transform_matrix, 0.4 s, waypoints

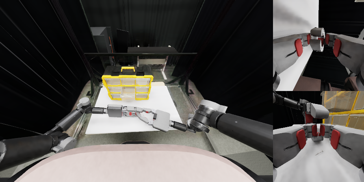R 379 -11 51, 36 93 -4, 93 -36 0, 18. L 373 -34 57, 2 -99 -14, -1 -14 99, 60. Base. Camera 78 -1 669, 66 -1 -75, -1 -100 0
right matrix: 0.016 0.931 0.365 0.379 0.041 -0.365 0.930 -0.011 0.999 0.000 -0.044 0.051; gripper: 0.018
left matrix: 1.000 -0.008 0.019 0.373 0.018 -0.145 -0.989 -0.034 0.010 0.989 -0.144 0.057; gripper: 0.060
base: 0.000 0.000 0.000

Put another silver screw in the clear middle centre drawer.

right matrix: 0.015 0.931 0.365 0.379 0.041 -0.365 0.930 -0.011 0.999 0.001 -0.044 0.051; gripper: 0.024
